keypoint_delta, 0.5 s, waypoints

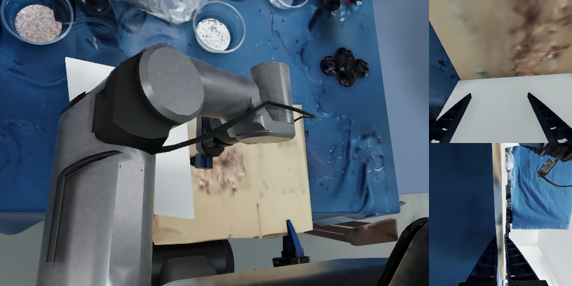R 462 820 -47, -8 11 99, 0 -99 11, 10. L 180 754 158, -23 97 0, 0 0 -100, 101. Camera 834, 30 94 18, 95 -31 0

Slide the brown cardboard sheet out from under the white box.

R528499497521495501520515499 L500500500502499500501500500
